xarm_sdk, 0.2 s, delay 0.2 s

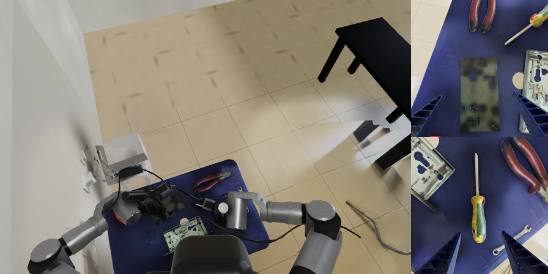R 352 -102 99, 24 15 -96, 93 -32 19, 62. L 399 156 90, 31 -45 -83, -82 -57 0, 103. Camera 50 -15 1295, 49 -1 -87, -3 -100 0
right.set_servo_cartesian([352.2, -102.1, 99.3, 168.9, -12.7, 73.5])
right.set_gripper_position(512)
left.set_servo_cartesian([398.8, 155.6, 89.6, 179.9, -33.5, -55.2])
left.set_gripper_position(844)

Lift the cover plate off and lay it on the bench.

finish()
